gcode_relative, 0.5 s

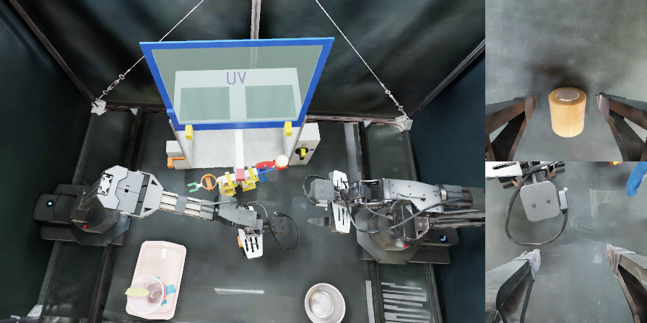R 13 -185 217, 2 57 -82, 100 -3 0, 61. L -52 -19 21, -9 -3 -100, -97 -23 9, 62. Camera -192 -4 1000, 39 2 -92, 6 -100 1

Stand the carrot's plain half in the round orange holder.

T1 G91 G1 X0.0 Y0.0 Z0.0 A0.0 B0.0 C0.0 S62.4
T2 G91 G1 X-0.2 Y0.2 Z-0.8 A0.0 B0.0 C0.0 S62.3
